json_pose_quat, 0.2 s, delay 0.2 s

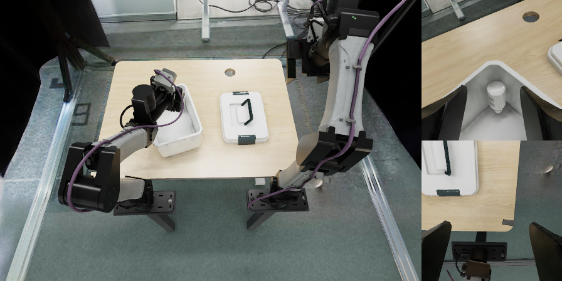R 281 -275 307, 47 1 -88, 0 -100 -1, 87. L 364 123 162, 89 -42 -17, -44 -89 -10, 59. Camera -199 8 838, 47 -1 -88, -2 -100 0
{"right": {"position": [0.281, -0.275, 0.307], "rotation": [0.005, -0.970, 0.001, -0.242], "gripper": 0.087}, "left": {"position": [0.364, 0.123, 0.162], "rotation": [0.109, 0.737, -0.203, 0.636], "gripper": 0.059}}

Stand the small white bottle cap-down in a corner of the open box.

{"right": {"position": [0.280, -0.275, 0.307]}, "left": {"position": [0.358, 0.130, 0.157], "rotation": [0.103, 0.739, -0.197, 0.636], "gripper": 0.060}}
